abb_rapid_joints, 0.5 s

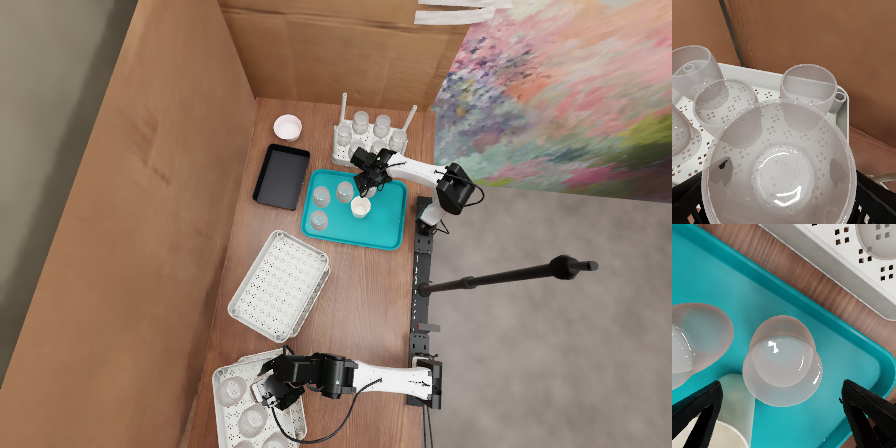R joints -27 85 58 -59 5 35, 235 -389 106, 6 -13 -99, -88 -48 1, 82. L joints -1 99 107 -49 -27 -21, 470 325 355, 68 44 -58, 54 -84 0, 70. Camera 314 125 1310, 3 -27 -96, -99 -11 0
T_ROB_R: MoveAbsJ [-27.1,85.3,58.2,-58.7,4.5,34.7], vmax, fine, tool0;
T_ROB_R: g_MoveTo 82.4;
T_ROB_L: MoveAbsJ [-0.6,98.8,107.2,-48.6,-27.0,-20.7], vmax, fine, tool0;
T_ROB_L: g_MoveTo 70.1;

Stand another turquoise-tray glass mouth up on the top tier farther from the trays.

T_ROB_R: MoveAbsJ [-27.7,87.9,55.2,-52.9,4.1,33.8], vmax, fine, tool0;
T_ROB_R: g_MoveTo 81.8;
T_ROB_L: MoveAbsJ [1.0,97.8,93.4,-37.7,-23.3,-18.5], vmax, fine, tool0;
T_ROB_L: g_MoveTo 52.3;
